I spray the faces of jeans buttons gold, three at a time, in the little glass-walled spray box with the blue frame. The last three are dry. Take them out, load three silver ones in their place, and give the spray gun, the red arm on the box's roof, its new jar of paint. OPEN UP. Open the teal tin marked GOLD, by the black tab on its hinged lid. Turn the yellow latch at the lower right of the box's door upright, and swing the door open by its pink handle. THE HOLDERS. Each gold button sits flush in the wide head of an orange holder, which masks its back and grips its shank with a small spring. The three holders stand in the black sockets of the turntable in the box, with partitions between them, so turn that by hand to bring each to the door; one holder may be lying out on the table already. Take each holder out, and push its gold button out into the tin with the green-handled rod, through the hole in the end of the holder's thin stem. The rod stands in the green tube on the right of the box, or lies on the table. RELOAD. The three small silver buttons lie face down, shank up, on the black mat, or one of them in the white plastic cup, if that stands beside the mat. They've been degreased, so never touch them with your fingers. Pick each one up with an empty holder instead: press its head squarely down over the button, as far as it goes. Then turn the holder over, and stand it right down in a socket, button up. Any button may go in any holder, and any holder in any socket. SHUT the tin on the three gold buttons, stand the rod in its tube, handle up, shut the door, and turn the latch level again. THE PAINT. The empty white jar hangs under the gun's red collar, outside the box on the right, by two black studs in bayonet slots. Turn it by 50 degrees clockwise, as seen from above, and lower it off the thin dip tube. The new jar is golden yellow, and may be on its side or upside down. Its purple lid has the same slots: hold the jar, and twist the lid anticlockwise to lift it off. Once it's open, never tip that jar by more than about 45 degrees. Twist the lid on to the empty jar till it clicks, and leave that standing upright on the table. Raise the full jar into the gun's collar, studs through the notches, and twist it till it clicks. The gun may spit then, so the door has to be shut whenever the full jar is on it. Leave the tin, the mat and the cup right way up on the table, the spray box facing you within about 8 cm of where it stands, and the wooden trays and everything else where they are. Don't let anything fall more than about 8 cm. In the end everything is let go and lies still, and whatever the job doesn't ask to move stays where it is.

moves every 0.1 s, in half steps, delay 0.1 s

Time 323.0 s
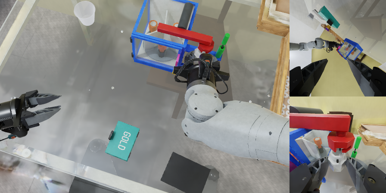C570 R539689352511544589599500488040e579606259 L441680313596501527477558578055e363624241

R503506445499474498490
R484500444500472500490
R466498452498470501490
R455496459498470501490
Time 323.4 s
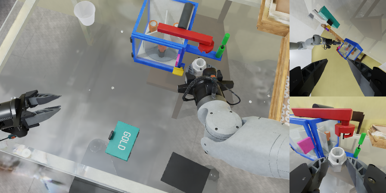C570 R536690343492544589600499510040e585603252 L441680313596501527477558578055e363624241

R450494462500470500490
R448498465500470500490
R448502463499470498490
R448508463499470498490
